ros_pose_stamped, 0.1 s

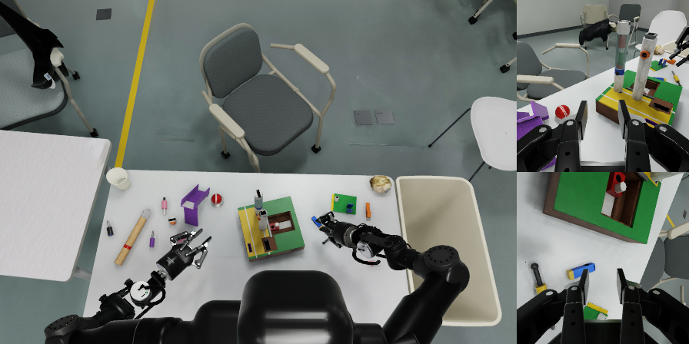R 394 -173 111, 43 46 -78, 67 43 61, 35. L 308 227 201, 76 -60 -26, -62 -78 0, 38. Camera 28 29 1372, 41 3 -91, 6 -100 0
right_pose: {position: {x: 0.3937, y: -0.1730, z: 0.1109}, orientation: {x: 0.430, y: 0.840, z: 0.319, w: 0.090}}
right_gripper: {position: 0.0353}
left_pose: {position: {x: 0.3080, y: 0.2268, z: 0.2011}, orientation: {x: 0.751, y: -0.262, z: 0.573, w: 0.199}}
left_gripper: {position: 0.0376}

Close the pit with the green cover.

right_pose: {position: {x: 0.3977, y: -0.1902, z: 0.1073}, orientation: {x: 0.480, y: 0.796, z: 0.361, w: 0.074}}
right_gripper: {position: 0.0357}
left_pose: {position: {x: 0.3081, y: 0.2270, z: 0.2012}, orientation: {x: 0.751, y: -0.262, z: 0.573, w: 0.199}}
left_gripper: {position: 0.0379}
